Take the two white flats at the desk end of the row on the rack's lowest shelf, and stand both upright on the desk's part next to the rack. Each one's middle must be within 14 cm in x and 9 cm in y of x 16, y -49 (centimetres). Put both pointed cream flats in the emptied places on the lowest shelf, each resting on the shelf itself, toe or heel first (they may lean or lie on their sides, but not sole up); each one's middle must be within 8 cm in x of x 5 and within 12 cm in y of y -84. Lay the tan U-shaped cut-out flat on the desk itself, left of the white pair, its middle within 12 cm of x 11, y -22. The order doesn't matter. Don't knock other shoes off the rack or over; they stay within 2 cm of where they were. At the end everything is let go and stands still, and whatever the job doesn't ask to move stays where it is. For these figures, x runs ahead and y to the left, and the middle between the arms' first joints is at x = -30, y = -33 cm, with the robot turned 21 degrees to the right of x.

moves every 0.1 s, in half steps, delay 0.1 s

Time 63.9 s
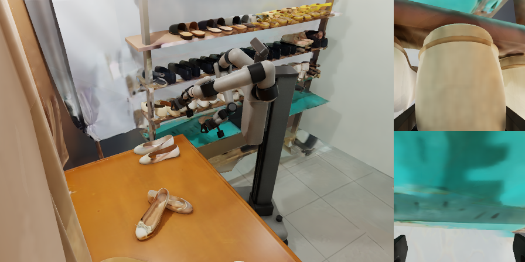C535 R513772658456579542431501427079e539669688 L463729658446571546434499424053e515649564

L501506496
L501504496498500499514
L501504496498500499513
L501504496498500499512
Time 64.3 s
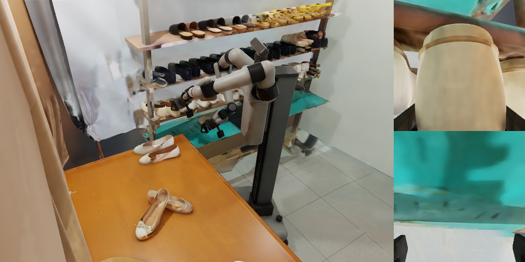C535 R513772658456579542431501427079e539669688 L463730658446571545435499424062e515650564

L501504496
L501504498
hold
hold
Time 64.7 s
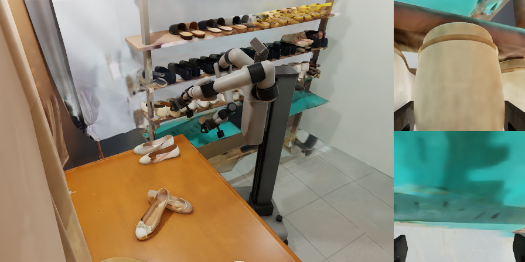C535 R513772658456579542431501427079e539669688 L463730658446571545435499424064e515649564

L503480497
L506458493
L519446484
L521450468
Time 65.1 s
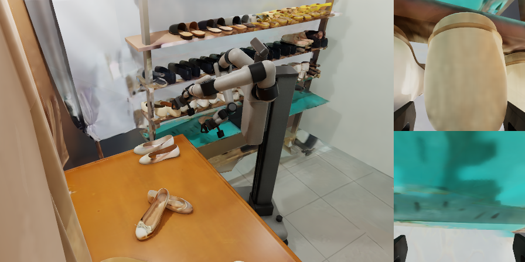C535 R513772658456579542431501427079e539669688 L466726658449572546434501425064e516647562

L524462459
L520464456
L508478471
L496490484
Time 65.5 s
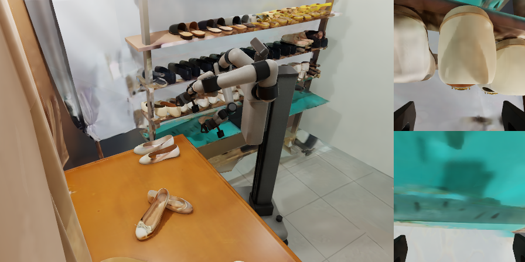C535 R513772658456579542431501427079e539669688 L473718653449572547433500426064e517640555

L490498491
L489498493
L489498493
L491498493
L493498494
L495498496
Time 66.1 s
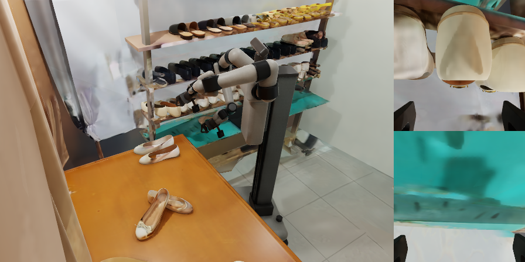C535 R513772658456579542431501427079e539669688 L473718652448572546434500425064e517639554

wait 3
R501504502e502500501
R505512512e502502501
R510524525499498498500e502504501
R518536540e504504501
